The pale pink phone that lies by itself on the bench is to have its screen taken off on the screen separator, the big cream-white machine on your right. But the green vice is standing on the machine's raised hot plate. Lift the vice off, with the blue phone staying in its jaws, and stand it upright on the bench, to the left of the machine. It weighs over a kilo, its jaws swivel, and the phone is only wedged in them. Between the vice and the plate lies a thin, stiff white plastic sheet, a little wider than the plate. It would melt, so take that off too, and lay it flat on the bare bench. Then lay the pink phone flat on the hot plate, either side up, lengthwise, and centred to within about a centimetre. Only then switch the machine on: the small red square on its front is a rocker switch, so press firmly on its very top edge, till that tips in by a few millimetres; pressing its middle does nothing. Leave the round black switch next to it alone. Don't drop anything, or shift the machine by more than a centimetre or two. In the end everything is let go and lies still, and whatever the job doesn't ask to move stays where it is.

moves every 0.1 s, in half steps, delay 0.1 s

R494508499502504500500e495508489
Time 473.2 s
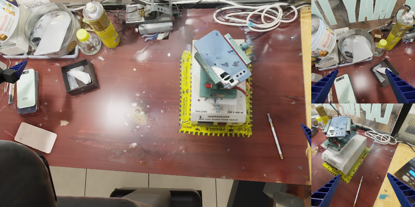C574 R577654284460556573588501547104e566580189 L372661333522561576597498474103e359644222

R473528497506510501500e481532462
R440546503515518504500e464564436
R410540523525524509500e446588426
R393514544530524510500e435596433
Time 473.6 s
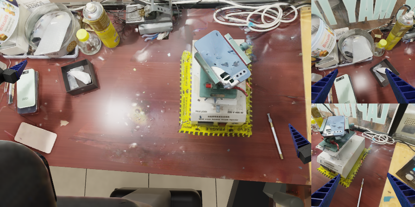C574 R568662285470548583594499535104e560589181 L372661333522561576597498474103e359644222

R400488553530520510500e438588451
R431476543523512507500e456560473
R468486520510506503500e481526490
R493494505
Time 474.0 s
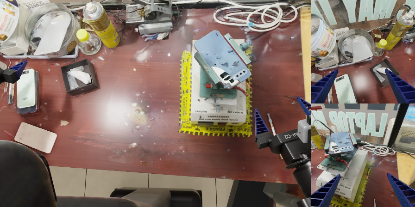C574 R554660293477533591597498525104e551601173 L372661333522561576597498474103e359644222

hold
hold
hold
R484512498502502502500e487514494
R441530499506508501500e457542479
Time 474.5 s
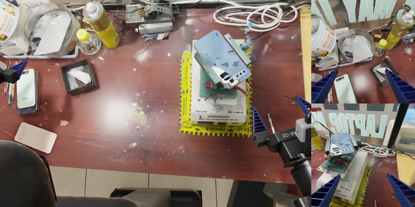C574 R552662292479533592597498523104e546606170 L372661333522561576597498474103e359644222

R388528510513516504500e424568469
R361494529521520507500e402576472
R374454540527522509500e403570482
R418446534521518509500e433546492
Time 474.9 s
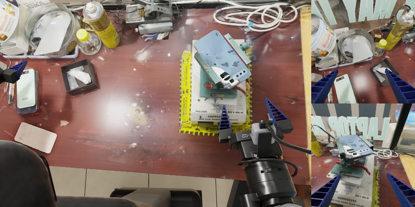C574 R531661296491521597600498510104e535614167 L372661333522561576597498474103e359644222

R464472517509508507500e472518499
R491492505
hold
hold
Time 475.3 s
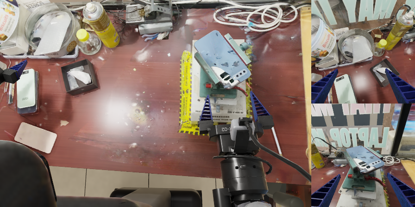C574 R527657298494517598600501506104e529619166 L372661333522561576597498474103e359644222

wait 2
R501504510500504500500
R500508518500510500500
R497510523500512500500
R497512523500512500500
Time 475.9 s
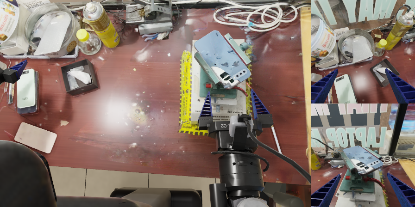C574 R528659301501517599600500499104e530622169 L372661333522561576597498474103e359644222

R499510522500512500500
R501512522500512500500
R503512522500508500500
R505512522
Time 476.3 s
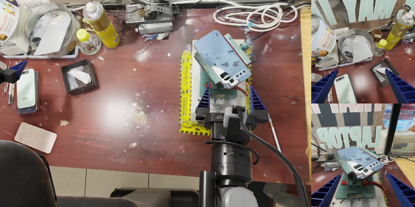C574 R528661306509516598600500491104e531626173 L372661333522561576597498474103e359644222

R509508511500502500492
R510504503500500500492
R516502496500500500487
R517502492500500500491
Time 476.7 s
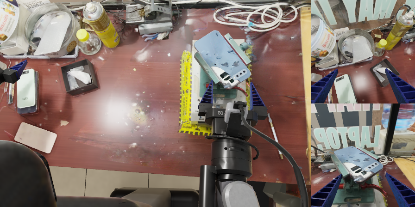C574 R530662307508516598600500492094e532627174 L372661333522561576597498474103e359644222

R523502493500500500484
R526502495498500500489
R528500497498500498484
R524500499500500498489
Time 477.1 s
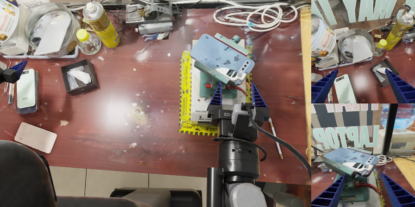C574 R534661307508516598600500492075e532626174 L372661333522561576597498474103e359644222

R523502503500500500485
R521502507500500500490
R517500510500500500488
R513500508500500500493
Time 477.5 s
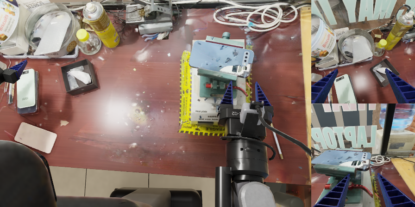C574 R538662308508516598600500492058e534626175 L372661333522561576597498474103e359644222

R511500509500500500493
R509500507
R505500505
R504500503
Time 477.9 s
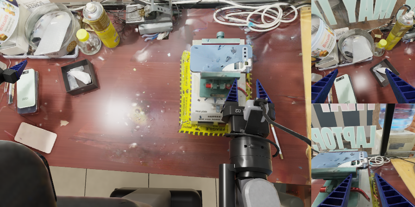C574 R539662309508516598600500492052e536626176 L372661333522561576597498474103e359644222

R500500496
R495500491
R490502487500500500508
R486502488500500500508
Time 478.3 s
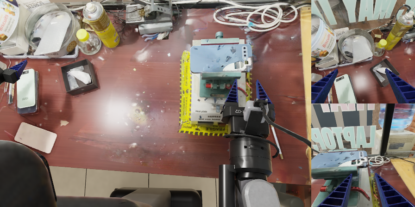C574 R539662308508516598600500492054e535626175 L372661333522561576597498474103e359644222

R482502488500500500509
R479504491498500500505
R477506491498500500508
R475506491500498500506
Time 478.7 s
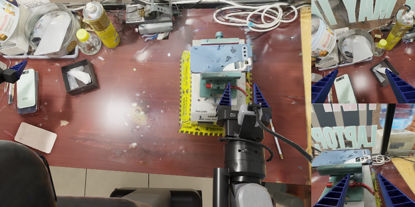C574 R535662306508516598600500492065e531626173 L372661333522561576597498474103e359644222

R483504494
R485504496500500500505
R483506496498500500505
R479506497
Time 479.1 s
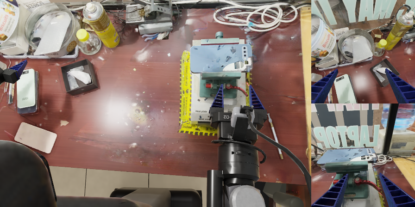C574 R532663305508516598600500492072e528627172 L372661333522561576597498474103e359644222

R486502498
R488502498500500500505
R488504498500500500505e479506497
R485504496
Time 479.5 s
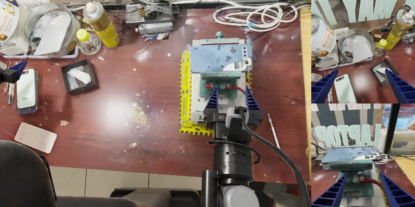C574 R529664305507516598600500493076e527628172 L372661333522561576597498474103e359644222

R488504498
R488504498
R488502498
R490502499500500500505
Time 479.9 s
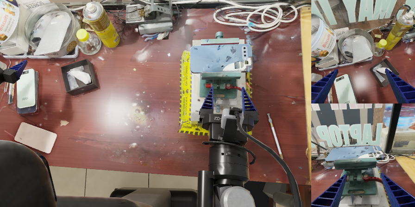C574 R526664305507516598600500493077e524628172 L372661333522561576597498474103e359644222

R490502499500500500505
R492502499
R492504499
R492504499
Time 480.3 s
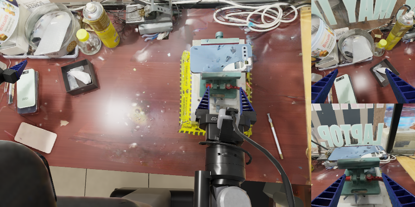C574 R525664305507516598600500492081e523629172 L372661333522561576597498474103e359644222

R490504499
R490502499
R492502499
R492502499
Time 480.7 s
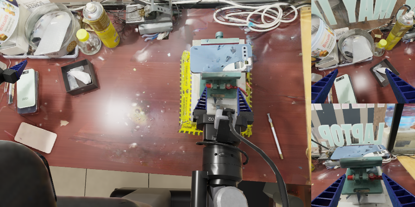C574 R523665305507516598600500492081e522629172 L372661333522561576597498474103e359644222

R492502499
R492502499e506500501
R494502499e508498501
R496502500
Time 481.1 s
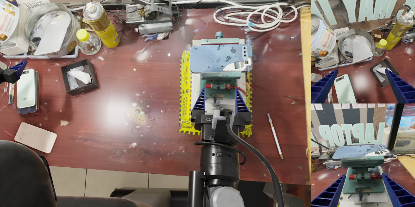C574 R522665304508516598600500492081e522630172 L372661333522561576597498474103e359644222

hold
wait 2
R501504510500498500500
R503508522500494500500
R505510528500492500500
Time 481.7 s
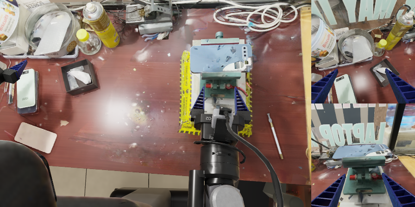C574 R522666307505517598600500495081e524630174 L372661333522561576597498474103e359644222

R507508523
R505506524
R501504528
R498504531
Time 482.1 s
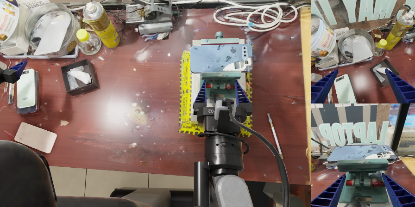C574 R524668313504517599600500496081e531633180 L372661333522561576597498474103e359644222

R498506531
R499506528
R501504522
R500504516
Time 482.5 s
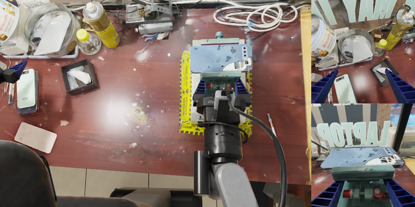C574 R524668317504516599600500496081e534635185 L372661333522561576597498474103e359644222

R498504514
R499502510500498500460
R499500504500498500460
R496500500500498500460
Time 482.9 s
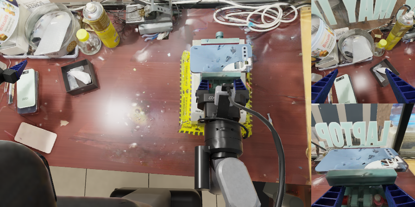C574 R523669319503516599600500497061e535636187 L372661333522561576597498474103e359644222

R500500500500500500460
R500500500500500500460
R500500500500500500460
R500494500
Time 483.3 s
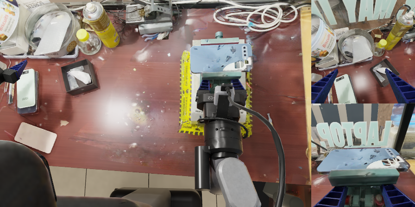C574 R523669319503516599600500497061e536635187 L372661333522561576597498474103e359644222

R500490500
R491472505
R479454511
R449426527
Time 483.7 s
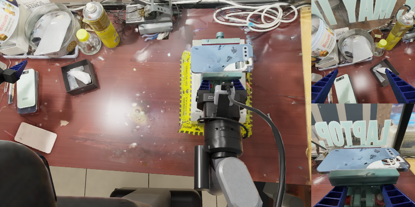C574 R523668319505520598600500495061e539635190 L372661333522561576597498474103e359644222

R424404540508498501490
R411392545510496501490
R413394543508496501490
R426404537508496501490
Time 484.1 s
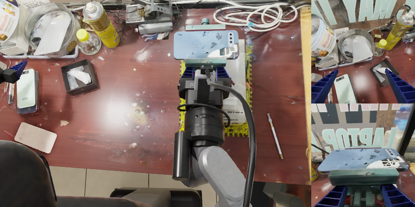C574 R507652326505520598600499495060e541639203 L372661333522561576597498474103e359644222

R436412534510496503490
R464442521508498501490
R483462510508498501490
R499474504506498501490
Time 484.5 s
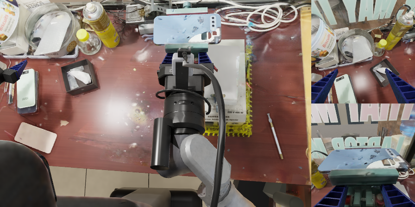C574 R501647329503520598600500496060e539643211 L372661333522561576597498474103e359644222

R499474504506498501490
R499472504508500499490
R499472506508500499490
R499482504
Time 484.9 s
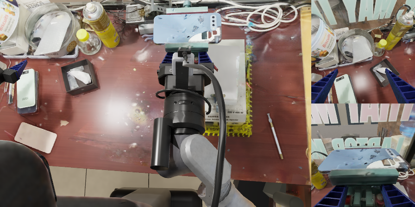C574 R501645329504518598600500496060e539643211 L372661333522561576597498474103e359644222

R498488502
R500492502
R500496502
hold
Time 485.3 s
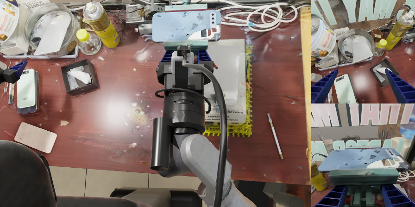C574 R501643330503517599600500497060e539643211 L372661333522561576597498474103e359644222

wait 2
R494506503498498498490e498500498
R481528506496488497490e493502495
R461556511491478495490e489504489
R453576510487472494490e482506486
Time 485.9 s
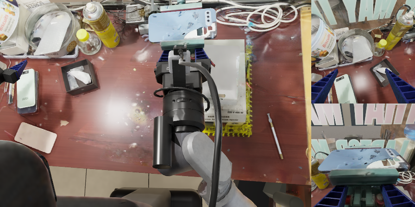C574 R495650332492520598600496509060e537644210 L372661333522561576597498474103e359644222

R453576510490470497490e478508485
R461564509496474502490e478508483
R475552509501480506490e478508483
R487538508505486507490e480506484
